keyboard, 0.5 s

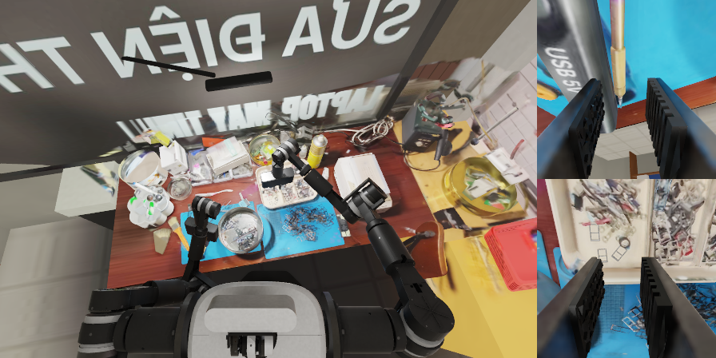R 20 1105 485, -1 100 1, 98 1 21, 21. L -326 1185 237, -10 92 -37, 96 -1 -29, 25. Camera 1249, -2 90 43, 100 2 0

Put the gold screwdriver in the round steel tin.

L> d4 f21 s7 i1 e1 l5 x1
